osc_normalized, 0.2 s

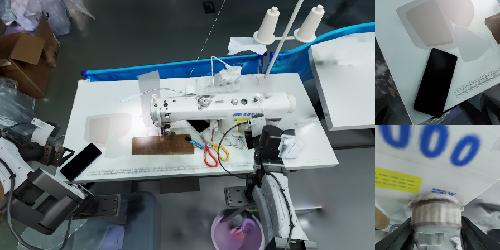R 246 -354 110, 86 -16 -48, 1 -94 34, 50. L 182 395 159, 47 -26 -84, -42 -91 4, 98. Camera -154 -46 851, 50 -3 -86, -7 -100 0

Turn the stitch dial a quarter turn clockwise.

[0.000, 0.001, 0.001, 0.382, 0.004, -0.007, 0.10, 0.001, 0.001, 0.002, -0.003, 0.007, -0.002, -1.00]
